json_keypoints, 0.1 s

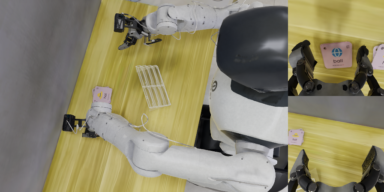R 506 -236 178, 78 15 -61, 17 -99 -3, 120. L 568 143 35, 32 5 -95, 14 -99 -1, 91. Camera 294 298 1467, 4 -22 -97, -98 -19 0
{"right": {"points": [412.1, -254.5, 250.9, 493.9, -167.7, 179.9, 517.1, -305.3, 175.7]}, "left": {"points": [529.1, 136.6, 148.6, 575.4, 87.6, 34.8, 560.0, 197.5, 35.4]}}

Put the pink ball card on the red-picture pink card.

{"right": {"points": [412.3, -254.9, 251.0, 493.9, -167.9, 180.0, 517.4, -305.5, 175.7]}, "left": {"points": [524.0, 137.0, 155.0, 573.0, 87.9, 42.0, 557.5, 199.2, 42.9]}}
